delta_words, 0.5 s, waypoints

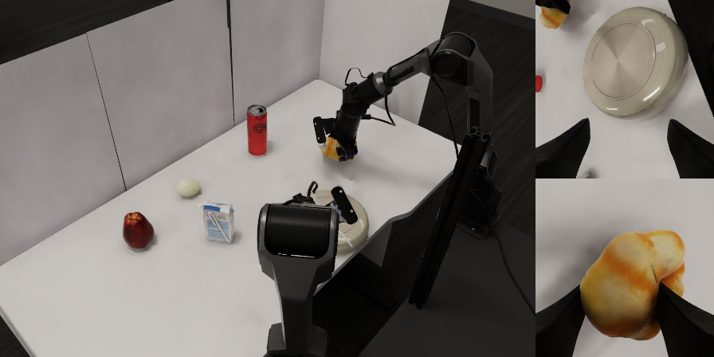R 201 851 1048, -2 94 33, -11 -33 94, 57. L 99 801 710, 12 78 62, 43 52 -73, 70. Camera 909, 0 68 74, 100 0 0

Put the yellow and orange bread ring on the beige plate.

R left 12 up 26 near 92 ccw 15 close 41 L left 47 up 2 away 12 tipnear 9 ccw 38 tipright 15 close 1
